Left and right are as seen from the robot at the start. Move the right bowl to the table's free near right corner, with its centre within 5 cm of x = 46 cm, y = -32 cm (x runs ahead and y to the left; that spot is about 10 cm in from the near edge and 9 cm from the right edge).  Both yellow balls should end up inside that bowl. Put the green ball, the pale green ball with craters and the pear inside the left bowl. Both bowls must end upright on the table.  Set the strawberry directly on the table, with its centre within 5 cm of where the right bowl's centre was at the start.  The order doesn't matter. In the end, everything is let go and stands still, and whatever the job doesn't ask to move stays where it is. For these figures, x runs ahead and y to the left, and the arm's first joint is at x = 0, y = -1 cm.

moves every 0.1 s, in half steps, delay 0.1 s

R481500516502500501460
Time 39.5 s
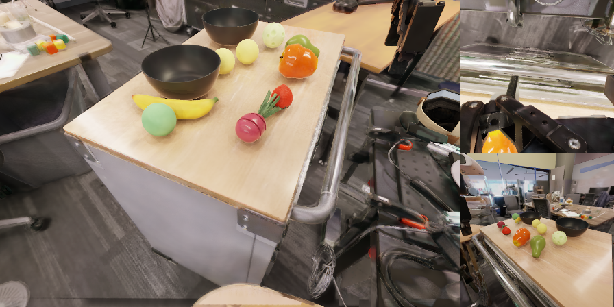C549 R572548344516599502467507406088e667441302

R464500532502498501460
R445500549504498501460
R433498565504498501460
R428500576504496499469
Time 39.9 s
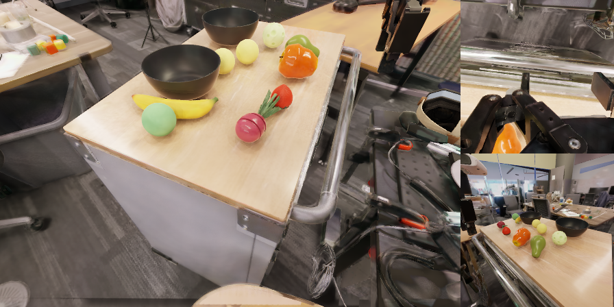C549 R568548346514599503467508406063e663440303

R424500581504496499478
R424502583504494499487
R422502581504494499500
R422502581504494499500
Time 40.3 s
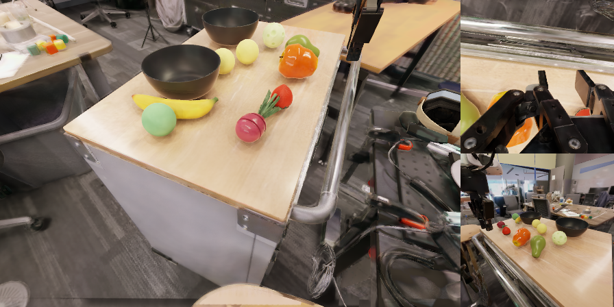C549 R558548355512599505467509406036e652436308

R422500581504494499500
R422500581504494499500
R422500583504494499500
R422502583504494499500
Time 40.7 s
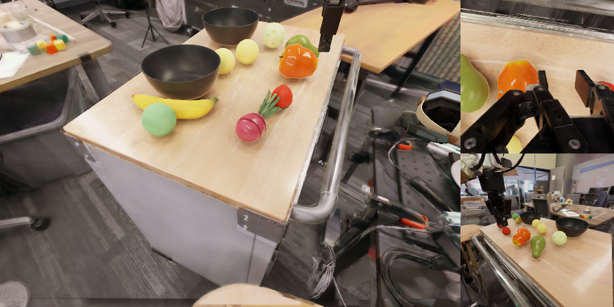C549 R547547364511599507468510406036e640435314

R422502583506494500500
R424502583506494500500
R424502581506494500500
R422502581506494500500
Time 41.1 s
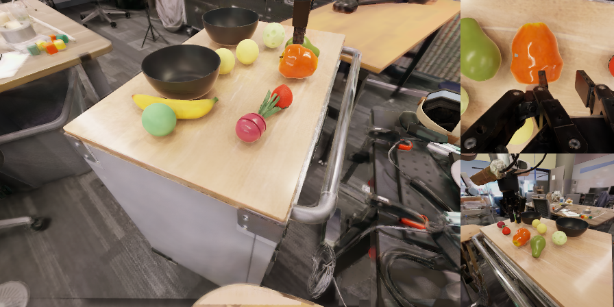C549 R537547374510599509470512405036e630435320

R422502583506494500500
R422502583506494500500
R422504583506494500500
R422504583506494502500
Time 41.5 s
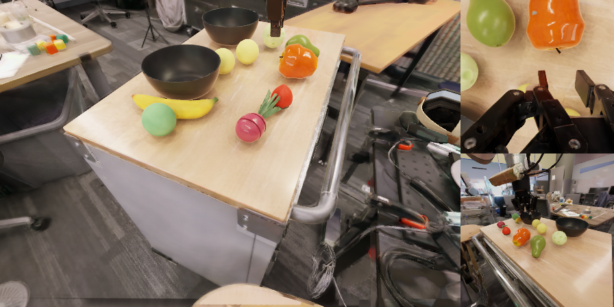C549 R526547383509599512471514405036e620437325

R422504583506494502500
R422502583506494500500
R422502583506496500500
R422504583504496499500
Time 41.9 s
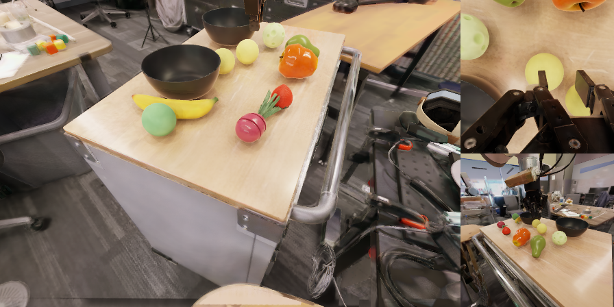C549 R516547392506599514471515405036e611441331

R424504581505496497500
R448504563503496497500
R454504556503496495500
R461504552502496494500
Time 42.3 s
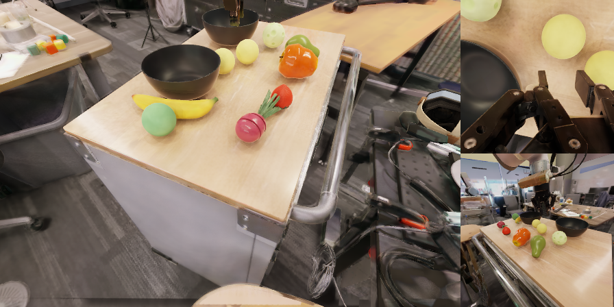C549 R506548401504599515472516405036e603446336

R464502548502496494500
R472500542502496494500
R477504537503496495500
R482506535503496497500
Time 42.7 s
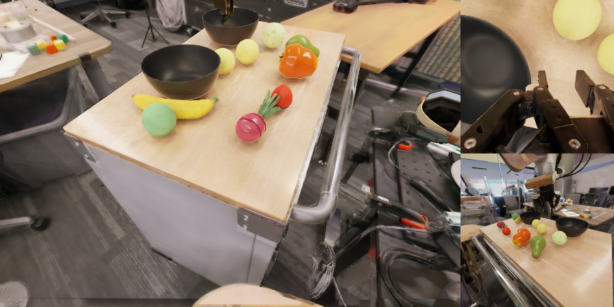C549 R500548406504599516472517405036e598449339

R485508531503496497500
R488508530503496497500
R488508528503496497500
R488508528503496497500
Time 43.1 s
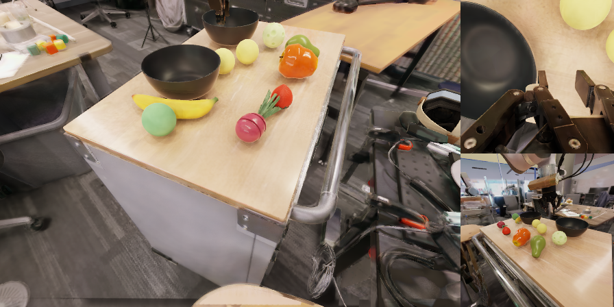C549 R498550408504599517473517405036e595451341

R488508528503496497500
R493504525503496497500
R496502522503496497500
R499500518503496497500
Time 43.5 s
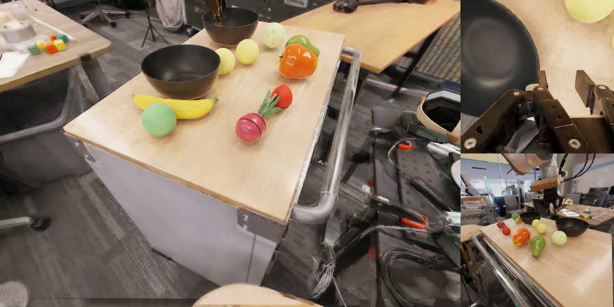C549 R496551410503599517473517405036e594453342

R502500517503496497500
R502500515503496495500
R502500515503496495500
R503500511
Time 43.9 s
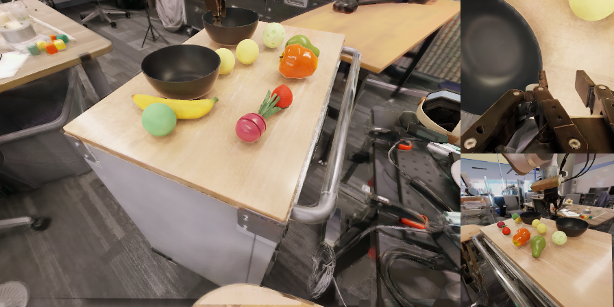C549 R495551411504598518474518405036e593453342

R502500507
hold
hold
hold
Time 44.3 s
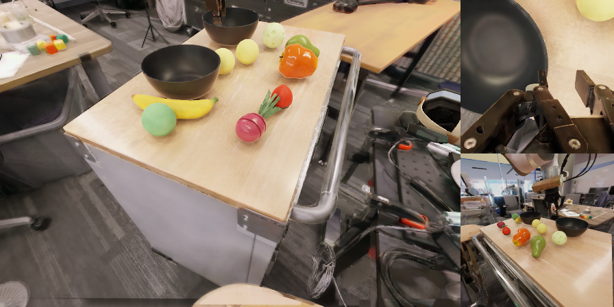C549 R496551413505598519475519405036e593454343

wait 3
R504506501
R505510503
R506516508
R506518510
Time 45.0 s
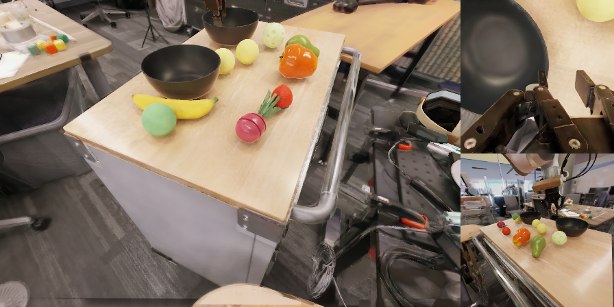C549 R496551413505598518475519405036e592454343

R505520512
R503518511
R501518511
R499518510
